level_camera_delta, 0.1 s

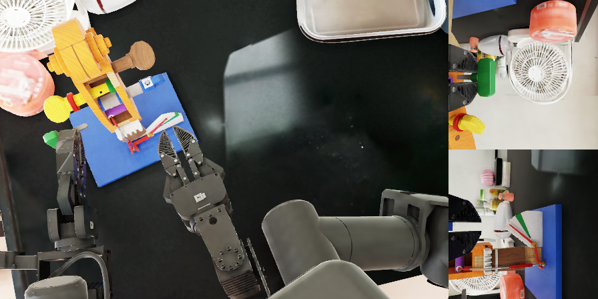R -85 775 157, -38 44 81, -90 0 -43, 13. L -238 765 156, -11 5 99, -3 -100 5, 15. Camera 928, 0 98 18, 100 0 0

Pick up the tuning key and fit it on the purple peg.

R500500500500500500501 L504498504502503502485
